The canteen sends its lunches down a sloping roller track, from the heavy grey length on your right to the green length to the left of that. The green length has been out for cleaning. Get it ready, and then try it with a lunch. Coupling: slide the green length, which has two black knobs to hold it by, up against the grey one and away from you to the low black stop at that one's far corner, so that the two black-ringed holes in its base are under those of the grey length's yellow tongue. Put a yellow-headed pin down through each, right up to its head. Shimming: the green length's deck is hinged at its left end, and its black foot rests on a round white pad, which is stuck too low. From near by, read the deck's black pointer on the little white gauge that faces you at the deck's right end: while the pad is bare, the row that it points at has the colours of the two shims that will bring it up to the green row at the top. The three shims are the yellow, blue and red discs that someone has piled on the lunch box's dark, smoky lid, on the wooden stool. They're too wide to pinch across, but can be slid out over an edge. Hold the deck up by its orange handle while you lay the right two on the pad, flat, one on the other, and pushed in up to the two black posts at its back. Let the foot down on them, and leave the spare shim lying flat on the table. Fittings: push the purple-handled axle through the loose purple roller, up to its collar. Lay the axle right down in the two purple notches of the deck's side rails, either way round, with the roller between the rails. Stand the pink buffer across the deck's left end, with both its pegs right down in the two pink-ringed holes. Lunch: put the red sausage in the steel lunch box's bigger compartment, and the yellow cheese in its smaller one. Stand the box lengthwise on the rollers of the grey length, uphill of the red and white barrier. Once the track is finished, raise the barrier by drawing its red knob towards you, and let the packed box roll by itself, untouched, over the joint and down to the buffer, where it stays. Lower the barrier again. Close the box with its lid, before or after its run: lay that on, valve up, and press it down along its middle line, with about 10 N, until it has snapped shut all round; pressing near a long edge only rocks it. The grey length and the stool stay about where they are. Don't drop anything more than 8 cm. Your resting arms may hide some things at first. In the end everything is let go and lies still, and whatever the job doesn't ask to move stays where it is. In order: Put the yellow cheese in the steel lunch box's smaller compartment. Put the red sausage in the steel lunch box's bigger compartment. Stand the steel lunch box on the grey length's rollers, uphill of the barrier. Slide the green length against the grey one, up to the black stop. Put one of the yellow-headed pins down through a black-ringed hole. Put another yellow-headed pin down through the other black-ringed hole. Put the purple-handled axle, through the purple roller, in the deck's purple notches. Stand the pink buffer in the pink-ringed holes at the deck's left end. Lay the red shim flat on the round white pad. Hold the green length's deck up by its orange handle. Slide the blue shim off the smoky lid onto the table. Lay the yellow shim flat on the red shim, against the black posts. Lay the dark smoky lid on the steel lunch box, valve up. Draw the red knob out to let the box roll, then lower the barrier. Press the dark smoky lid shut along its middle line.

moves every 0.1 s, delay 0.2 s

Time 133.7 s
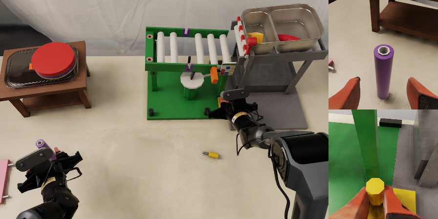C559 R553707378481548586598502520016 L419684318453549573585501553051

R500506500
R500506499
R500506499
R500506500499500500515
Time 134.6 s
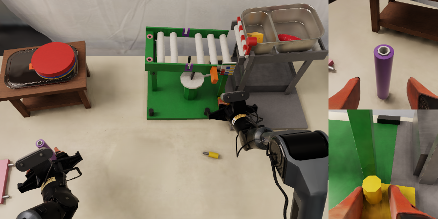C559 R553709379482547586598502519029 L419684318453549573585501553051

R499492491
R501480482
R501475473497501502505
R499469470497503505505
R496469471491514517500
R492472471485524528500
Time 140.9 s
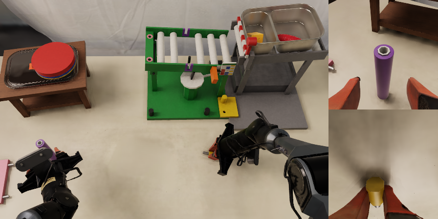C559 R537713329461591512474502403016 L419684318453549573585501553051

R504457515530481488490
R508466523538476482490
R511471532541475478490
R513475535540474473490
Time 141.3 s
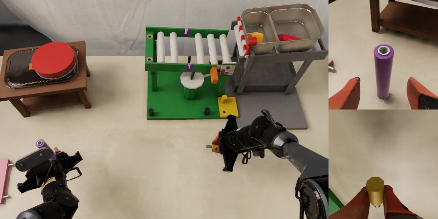C559 R539702331466591525487522403016 L419684318453549573585501553051

R513478535539473469490
R513480536536474465490
R514482538534475461490
R514483539531477458490
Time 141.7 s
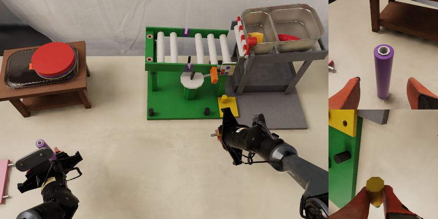C559 R543698341479581555527558423016 L419684318453549573585501553051

R515486538529478454490
R516492538525481451490
R517495540523483450490
R515501537519484447490
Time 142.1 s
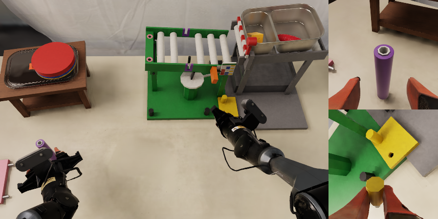C559 R547695353494564576572556459016 L419684318453549573585501553051

R513503536517486445490
R508506528512490462490
R505509520508496480490
R503503513505499494490
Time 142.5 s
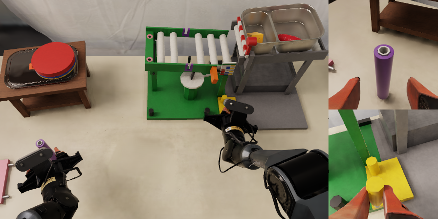C559 R553700363509547588598512484016 L419684318453549573585501553051

R501496510504500498490
R500493508503500500490
R500493507
R500493507
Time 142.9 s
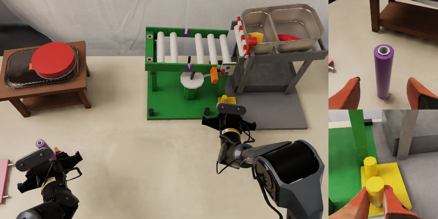C559 R554703365511543590599501487016 L419684318453549573585501553051

R500493507
R501494505
R502495503
R502497502
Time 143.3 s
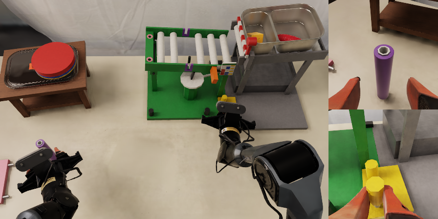C559 R553702367511542590599501487016 L419684318453549573585501553051

R501497501
R500498501
hold
hold
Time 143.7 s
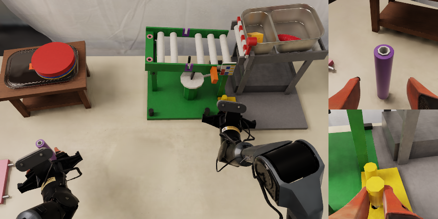C559 R554701367512541590599501487016 L419684318453549573585501553051

R500502500
R499505500
R499508500
R499511499
R499511499
R498511499
R498510499
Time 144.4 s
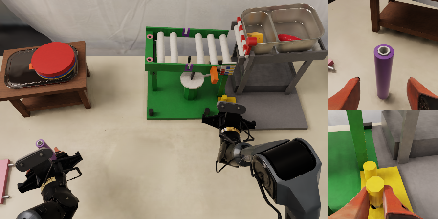C559 R554703367512540591599501487016 L419684318453549573585501553051

R498510498
R498510497
R498510496
R498510496
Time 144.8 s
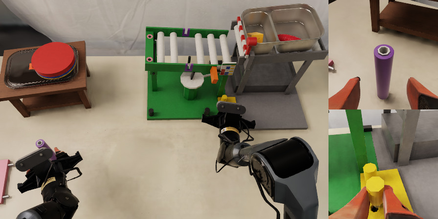C559 R554703368512538592599502486016 L419684318453549573585501553051

R498509497
R498509497
R498509497
R498508497
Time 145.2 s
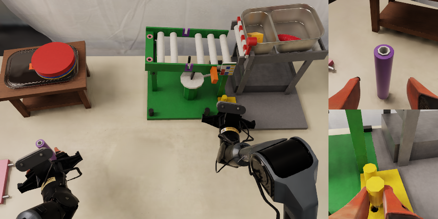C559 R554703368512538592599502486016 L419684318453549573585501553051

R499508497
R497508495
R495509494
R495509494
R496509494
R498508495
R498504496
R498503496
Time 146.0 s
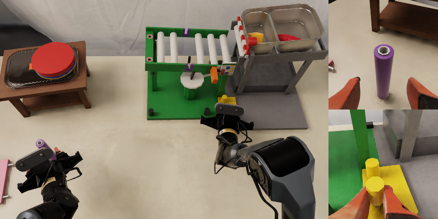C559 R553705368512539591599501487016 L419684318453549573585501553051

R498503496
R498502496
R498502497
R498503497
R498507498
R499511498
R499514499
R500516500
R500512500
R499507500
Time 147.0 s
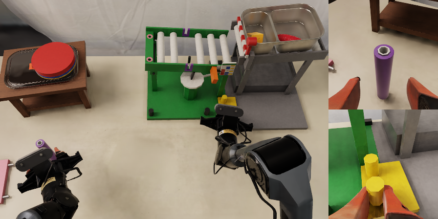C559 R553707368513540591599502485016 L419684318453549573585501553051

R500506499
R500506499
R500506499499499500515
R499506499499499500515
R500506499499499500511
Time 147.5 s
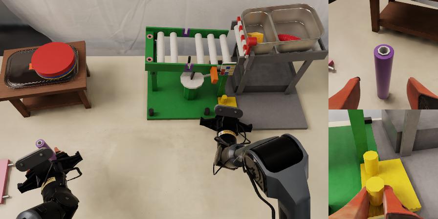C559 R553708368513539591599502485017 L419684318453549573585501553051

R500503499
R500502499
hold
hold
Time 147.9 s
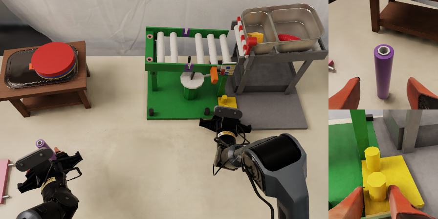C559 R552709368512540591599503486029 L419684318453549573585501553051

R500490491
R498480482
R504473474499499499505
R512466472501498499505
R531469472501497499500
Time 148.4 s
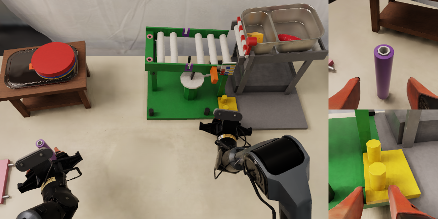C559 R552709363510543590599501488030 L419684318453549573585501553051

R547475472501496499500
R555482472500497500500
R556485472500498502500
R555485473501501503500
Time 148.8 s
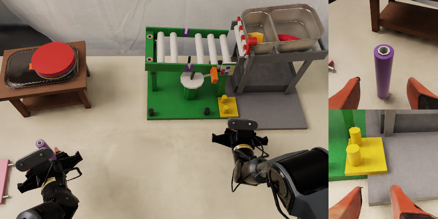C559 R563705350507550586600498493034 L419684318453549573585501553051

R556485473502503503500
R556485473502505503505
R557486473502506503505
R557486472503507503500
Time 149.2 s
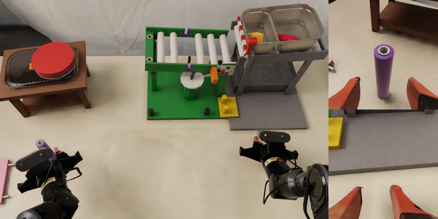C559 R582706338507556582600500492035 L419684318453549573585501553051

R558487472503508503500
R558487471503508502500
R559487471503508501500
R560487471503507499500
